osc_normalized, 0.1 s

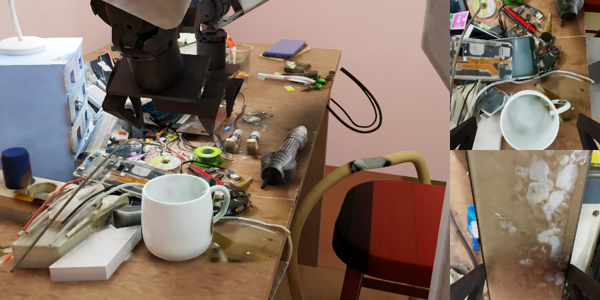R 533 -283 25, 1 0 -100, 100 4 1, 72. L 415 162 171, 5 -53 -85, -100 -8 -1, 89. Camera 124 810 439, 30 -87 -40, -94 -33 0

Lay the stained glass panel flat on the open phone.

[-0.014, 0.001, -0.012, 0.004, 0.012, 0.001, -0.37, 0.000, 0.000, 0.000, 0.000, 0.000, 0.000, -0.99]
